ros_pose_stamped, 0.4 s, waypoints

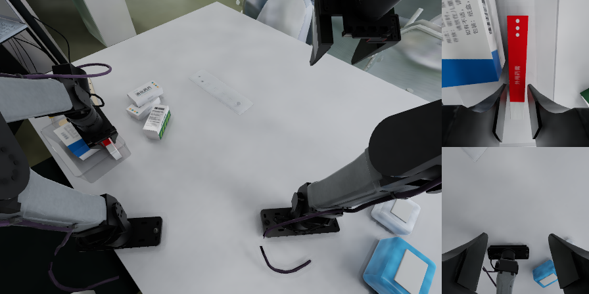R 271 -273 319, 46 -1 -89, -2 -100 0, 87. L 267 319 43, 31 27 -91, 60 -80 -3, 29. Camera -83 -2 552, 52 -6 -85, -7 -100 3
right_pose: {position: {x: 0.2707, y: -0.2728, z: 0.3188}, orientation: {x: 0.972, y: -0.007, z: 0.235, w: 0.003}}
right_gripper: {position: 0.0870}
left_pose: {position: {x: 0.2666, y: 0.3192, z: 0.0426}, orientation: {x: -0.927, y: -0.310, z: -0.194, w: 0.079}}
left_gripper: {position: 0.0287}

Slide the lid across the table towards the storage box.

right_pose: {position: {x: 0.2706, y: -0.2728, z: 0.3189}, orientation: {x: 0.972, y: -0.007, z: 0.235, w: 0.003}}
left_pose: {position: {x: 0.2972, y: 0.3271, z: 0.1326}, orientation: {x: -0.926, y: -0.311, z: -0.200, w: 0.079}}
left_gripper: {position: 0.0292}
